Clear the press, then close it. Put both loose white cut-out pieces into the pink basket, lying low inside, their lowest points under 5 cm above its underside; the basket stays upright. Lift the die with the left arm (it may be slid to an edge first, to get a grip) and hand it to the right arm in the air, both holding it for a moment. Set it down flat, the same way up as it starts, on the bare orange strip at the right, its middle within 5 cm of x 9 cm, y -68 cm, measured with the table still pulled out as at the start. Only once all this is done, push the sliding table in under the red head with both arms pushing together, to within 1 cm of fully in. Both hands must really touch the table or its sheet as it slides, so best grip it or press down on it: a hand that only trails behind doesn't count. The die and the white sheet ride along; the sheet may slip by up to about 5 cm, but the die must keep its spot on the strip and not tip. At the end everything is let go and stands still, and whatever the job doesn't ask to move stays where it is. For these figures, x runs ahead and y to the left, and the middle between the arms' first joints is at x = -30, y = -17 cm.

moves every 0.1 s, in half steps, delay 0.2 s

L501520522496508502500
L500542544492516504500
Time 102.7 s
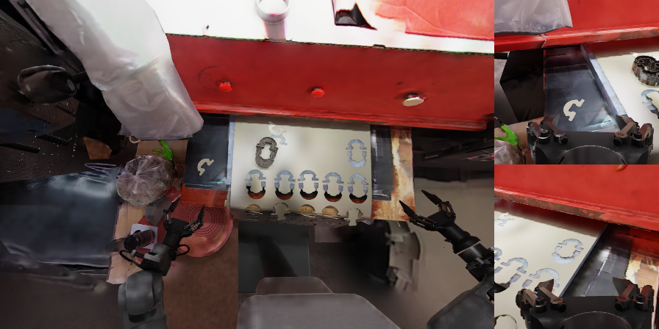C581 R642685252469557576592499538090e610668126 L451684247522559578596499473090e448644104

L498534536494512504500
L498536534494510504489e422492548
L500546544492516504489e403486567
L499552548490518505493
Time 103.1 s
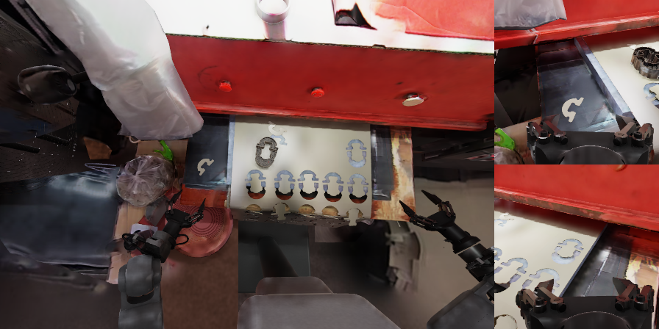C581 R642685252469557576592499538090e610668126 L451690254526562574594501466088e437647113

L499552550490516505492
L501552552490518505493e421486592
L499550550490518507495e421474594
L493552548490516507493
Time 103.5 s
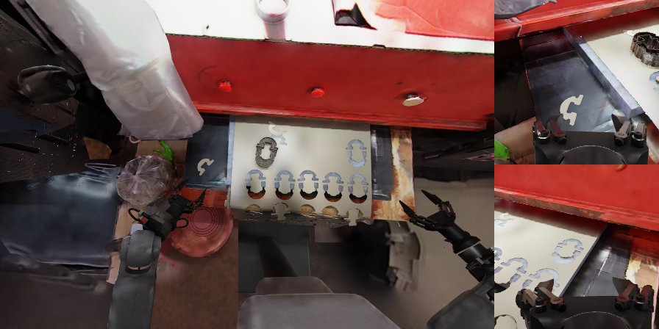C581 R642685252469557576592499538090e610668126 L452699264533568566589501454076e420646128

L496550546490516505494
L496542542492514504500e458480582
L496532532494510504500e465476566
L497528524494508504494
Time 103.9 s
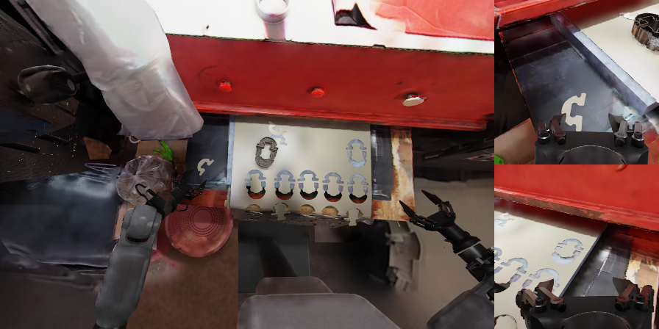C581 R642685252469557576592499538090e610668126 L452710275538573556582501442068e408642147

L499522522496506502494
L497516520498506502500
L497514516e486486531
L499512512498504502500e485480529
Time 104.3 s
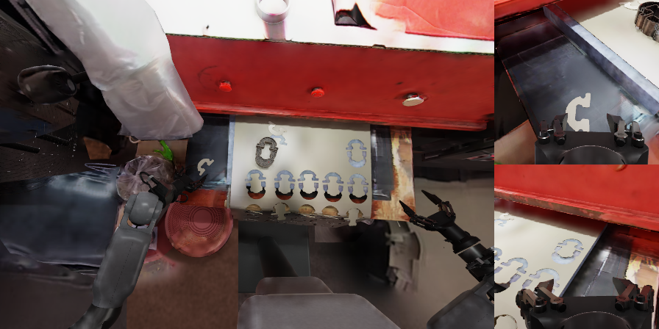C581 R642685252469557576592499538090e610668126 L451714279539576552579501439063e404640156

L498512508
L499508510498502500500
L498508508498502500500
L499508510498504502500e493490520
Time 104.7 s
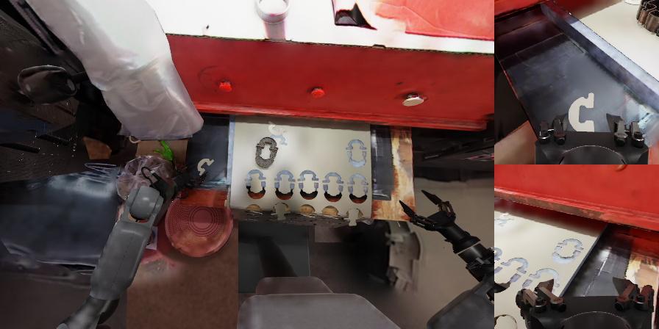C581 R642685252469557576592499538090e610668126 L451716281540577550577501437062e402638161

L500508508e491486520
L498504504
hold
hold
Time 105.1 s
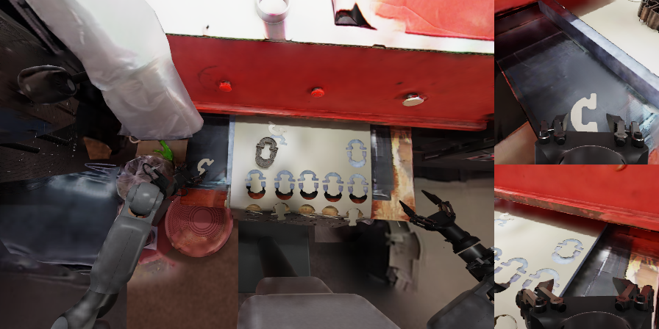C581 R642685252469557576592499538090e610668126 L451718283540578549576501435062e401637165

hold
L499510510
L499522518
L501520514
L500514504
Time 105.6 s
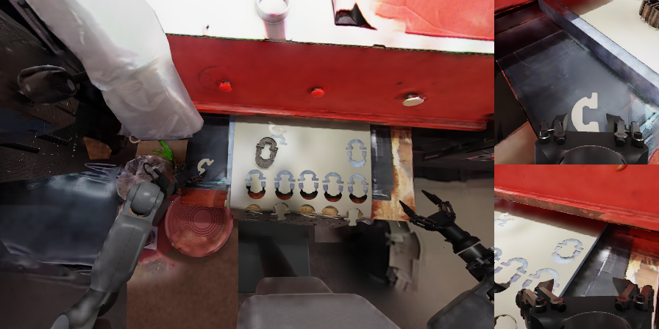C581 R642685252469557576592499538090e610668126 L451719284540578549576501435062e401638165

L500510500e496492508
L502512500e494490508
L498508500500500500495
L498504500500500500495
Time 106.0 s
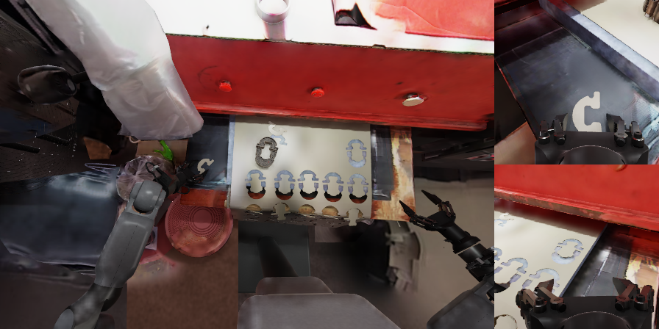C581 R642685252469557576592499538090e610668126 L451722285541577549576501435062e402639167

L498504498498500500495
L498504498498500500495
L498504498500500500495
L498504498500500500495
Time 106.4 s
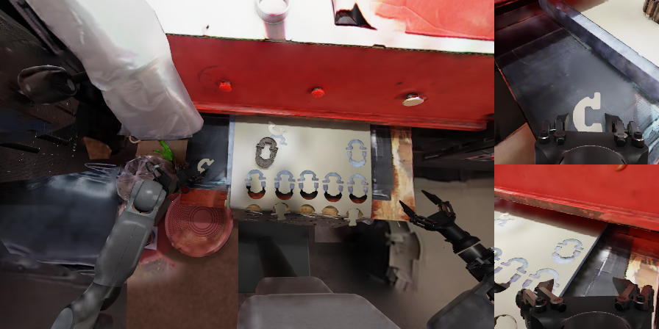C581 R642685252469557576592499538090e610668126 L451722285541577549576501435057e402639168

L500504496498500500495
L498504496498500502495
L498504496498500502495
L500504496498500500495
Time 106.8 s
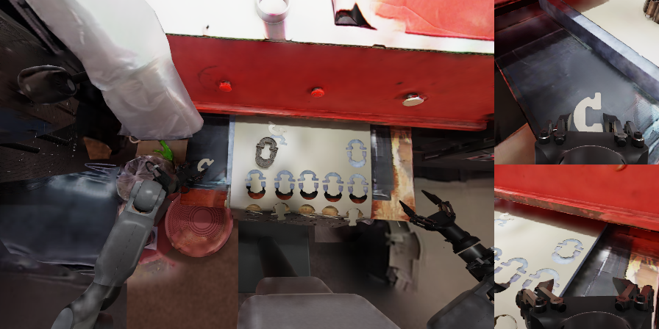C581 R642685252469557576592499538090e610668126 L451722286541577549576501435050e402639168

L500504496500500500495
L500506496500500500495
L500506496498500500495
L498504498498500500495
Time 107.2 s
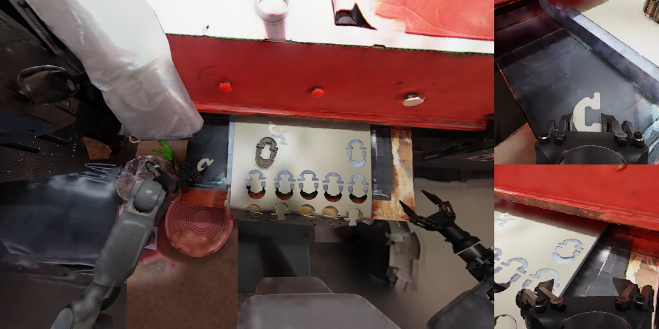C581 R642685252469557576592499538090e610668126 L451722285541577549576501435045e402639168

L498506498498500500495
L498506496498500502509
L500484494
L499462490
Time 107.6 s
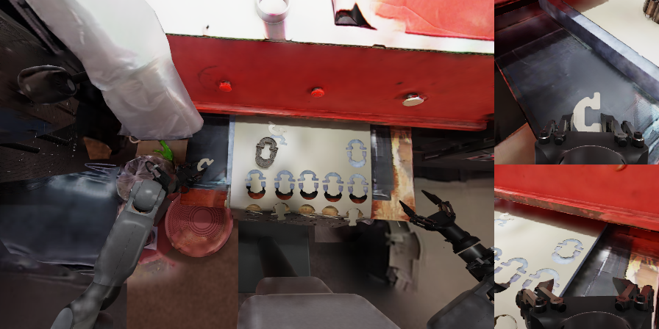C581 R642685252469557576592499538090e610668126 L451722285541577549576501435045e401638168

L500446494
L502446494
L504468496
L502488500e492482500
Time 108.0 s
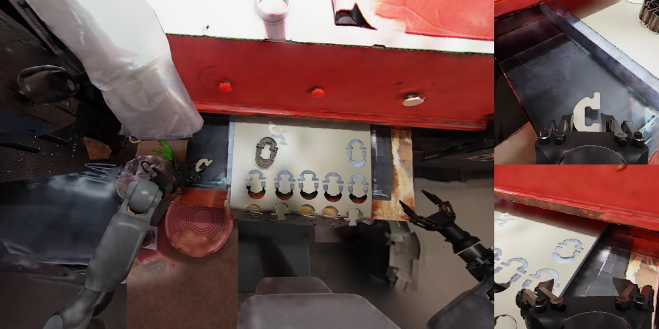C581 R642685252469557576592499538090e610668126 L451714284540578548576501435045e399634167

Le496488502
hold
hold
hold
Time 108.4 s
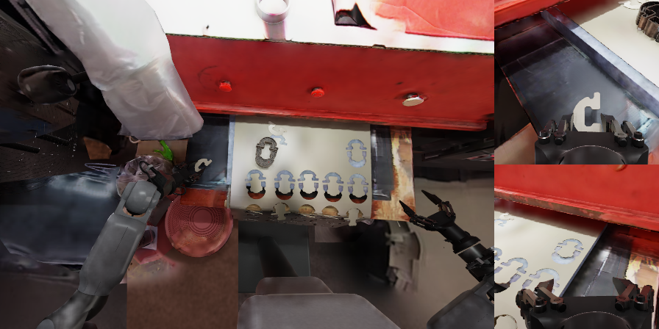C581 R642685252469557576592499538090e610668126 L451712283540578548576501435045e398630166

L500498470
L501496440
L503498448
L505496448
L503494436e479402489
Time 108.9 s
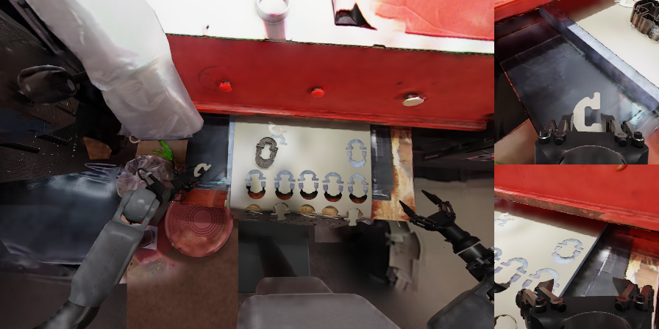C581 R642685252469557576592499538090e610668126 L451712276540578548576501435045e395621162

L504498422e494442456
L507500444
L501498448498498498500
L499494440
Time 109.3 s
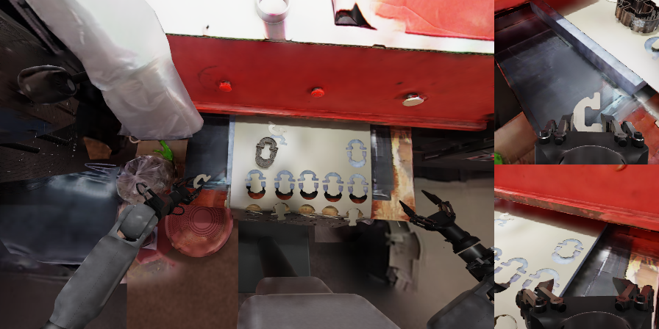C581 R642685252469557576592499538090e610668126 L451711265540578548576501435045e394611157

L500498424498496500500
L500496454
L499498452498496500500
L493502440498496502500
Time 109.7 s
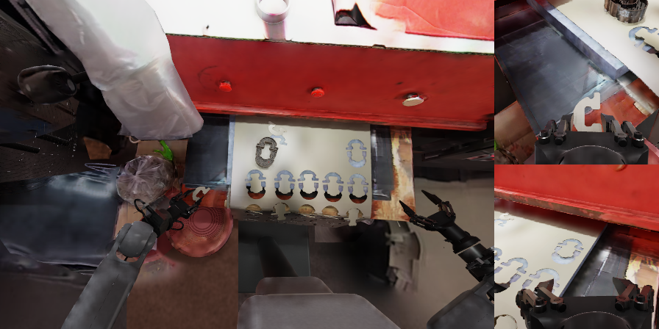C581 R642685252469557576592499538090e610668126 L450711253539578548577501436045e399615141

L492508422496494502500e530480430
L495502452e518480459
L491508452496494502500
L485512443494492504500
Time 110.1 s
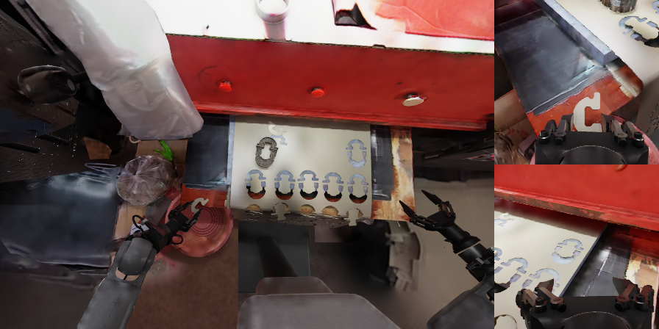C581 R642685252469557576592499538090e610668126 L449712241537579548579500439045e404614129

L484518429492490504500
L490510456496494502500
L492524462496494502500
L488542459496492504500
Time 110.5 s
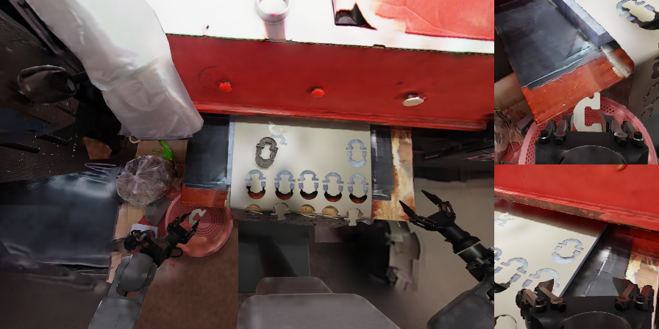C581 R642685252469557576592499538090e610668126 L446714230532582547582500443045e409611120

L487556447492488502500
L490538464494492502500
L495544478496496502500
L495560482496494502500
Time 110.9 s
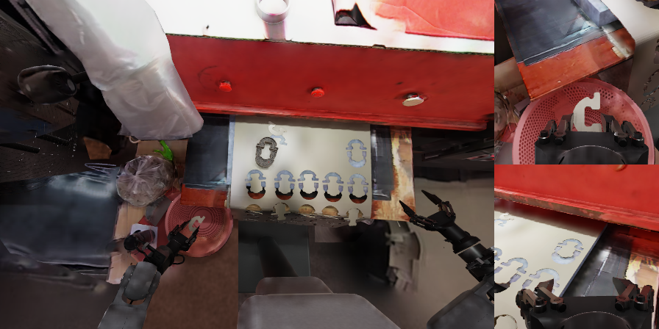C581 R642685252469557576592499538090e610668126 L444722223528584547586500448045e412611117

L493572476494494502500
L495546484
L495548490498496502500
L498564496498496502500
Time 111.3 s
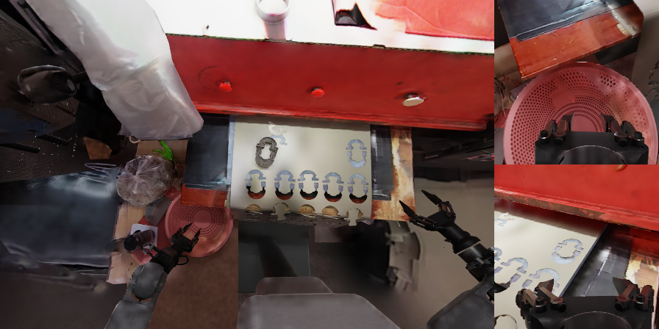C581 R642685252469557576592499538090e610668126 L443733219525586545587500451044e411615119

L498576492496496502500
L496548496
L498548496498496500500
L500564500498496500500
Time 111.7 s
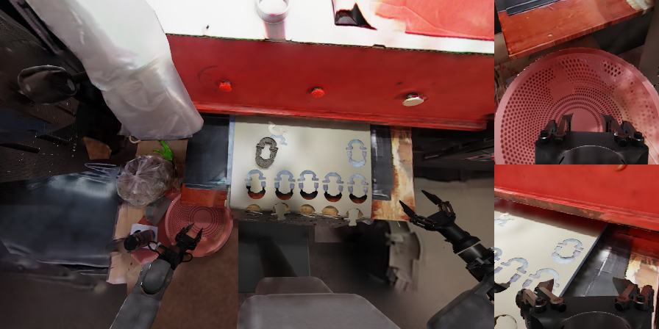C581 R642685252469557576592499538090e610668126 L443744218523587545589501454044e411622121

L498576496496496502500
L498550498
L498550498498496502500
L498560500
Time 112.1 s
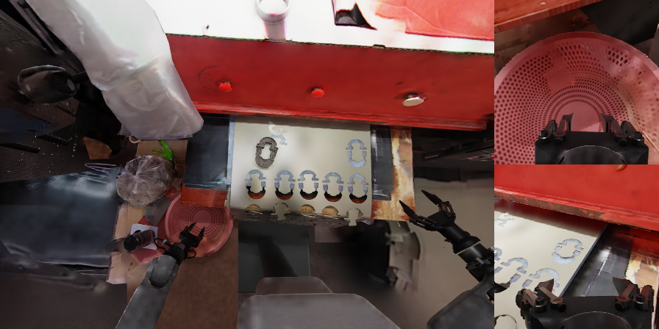C581 R642685252469557576592499538090e610668126 L443756218521587544590501456044e413631124

L500564496496496500500
L498552496
L498542498
L500534498498498502500
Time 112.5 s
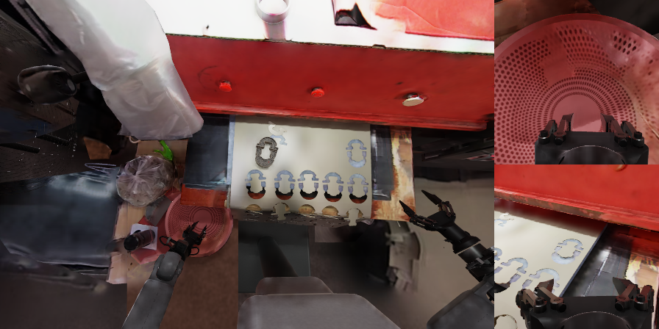C581 R642685252469557576592499538090e610668126 L443768218519588543591501458044e417639126

L500528498
L502522498
L498518498
L500514498
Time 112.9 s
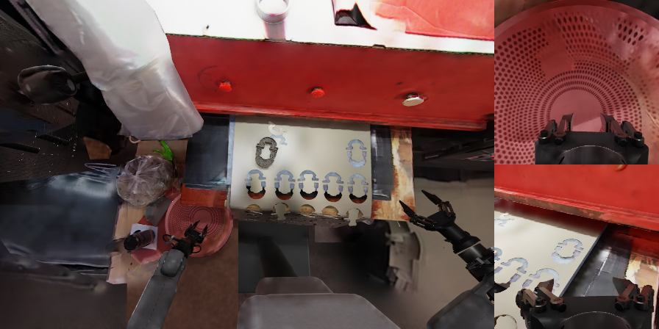C581 R642685252469557576592499538090e610668126 L443773218518589543591501459044e418643127

L502514498498498500500
L502514498
L502514498
L500512498
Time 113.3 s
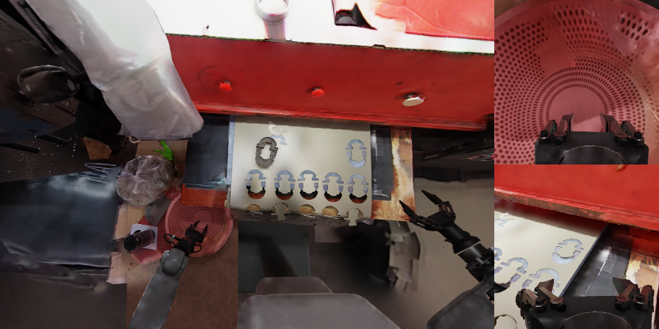C581 R642685252469557576592499538090e610668126 L443776218518589542591501459044e419645128

L502506498
hold
hold
hold
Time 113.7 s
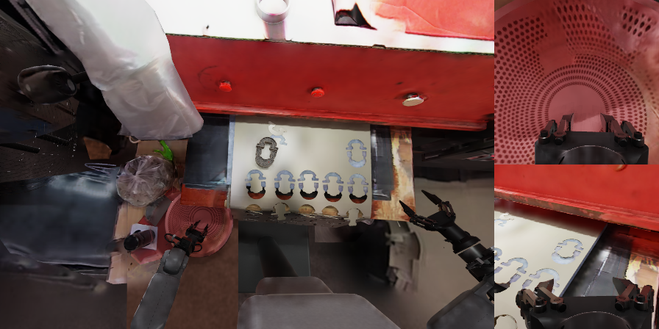C581 R642685252469557576592499538090e610668126 L442778218517589542592501460044e420646129

L502502500500500500515
L502500500500500500515
L500500500500500500510
hold
hold
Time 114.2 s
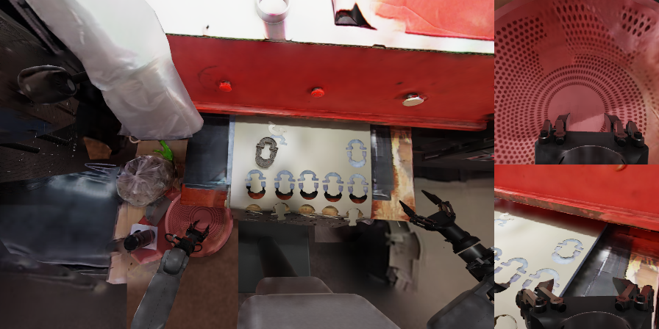C581 R642685252469557576592499538090e610668126 L443778218517589542592501460056e420647129

hold
hold
L500466500500498500511
L500430500498494500511
L500398504498492500507
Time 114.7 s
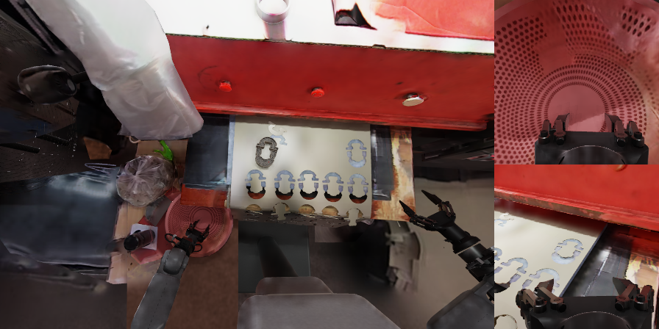C581 R642685252469557576592499538090e610668126 L443777218517589542592501460059e420645128

L504384506500492500500
L504378506500494500512
L504378504500494500512
L507378510500492502509
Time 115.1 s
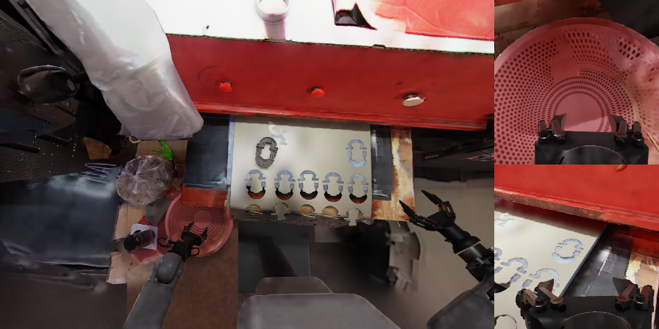C581 R642685252469557576592499538090e610668126 L442758217515590541594500466069e417634122

L513380513500492502500
L525382527500492500511e487450491
L530386536500492500510e482464505
L547398552502496500507
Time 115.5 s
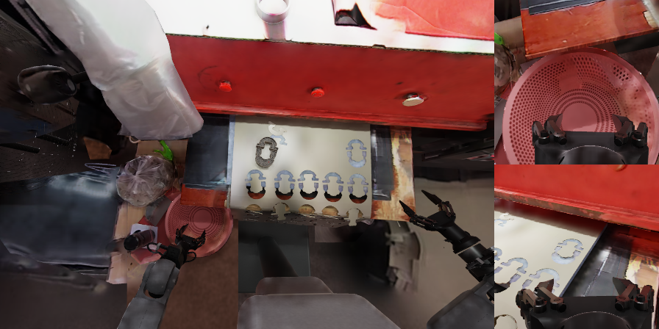C581 R642685252469557576592499538090e610668126 L443734218511591540596501472081e415622117

L555410561502494500500
L557438559e418464616
L553460551500500502500e440488609
L549470550
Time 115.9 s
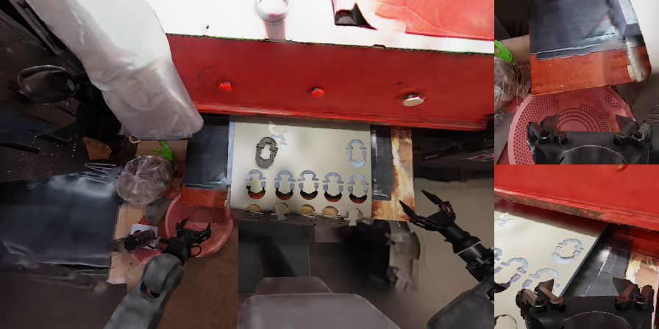C581 R642685252469557576592499538090e610668126 L452716229508591541598501479089e406615127

L536478534
L534484536502500500500e464466608
L542488544e449388711
L545486552500502502500
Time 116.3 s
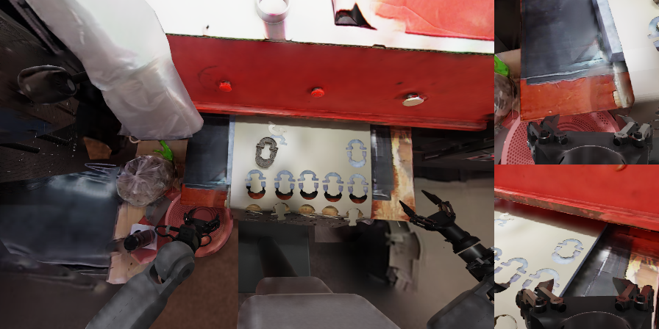C581 R642685252469557576592499538090e610668126 L460710238508591541598501480089e397611149

L526496529
L526498529498502504500
L538496540
L547488558502500502500
